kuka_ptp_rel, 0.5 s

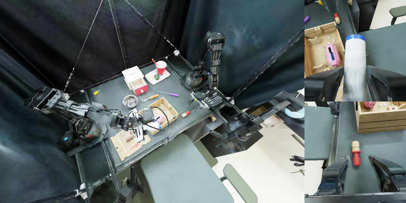R joints 71 -2 56 -76 48 132, -220 -235 61, -2 76 -65, 100 2 -1, 45. L joints -47 -10 11 21 58 -38, -252 140 260, -15 -56 -82, -97 26 1, 39. Camera -434 216 837, 45 -26 -85, -50 -87 0

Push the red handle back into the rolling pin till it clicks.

R: PTP_REL {A1 0.31, A2 0.60, A3 0.10, A4 -1.23, A5 -0.06, A6 0.65}
R: GRIP(46.3)
L: GRIP(0.0)
